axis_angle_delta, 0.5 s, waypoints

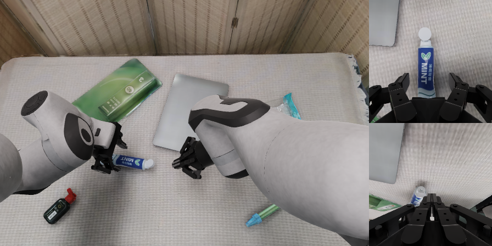R 359 8 98, -9 69 -72, -99 -15 -2, 1. L 381 193 85, -7 -31 -95, -99 17 2, 64. Camera 152 -39 863, 41 4 -91, 2 -100 -3

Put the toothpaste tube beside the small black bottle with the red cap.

right position: -0.2 0.3 0.4; rotation: 0.29 0.71 -0.64 1.6; gripper: 0.0
left position: 0.6 -0.9 -0.1; rotation: -0.88 -0.32 -0.36 1.7; gripper: 6.4
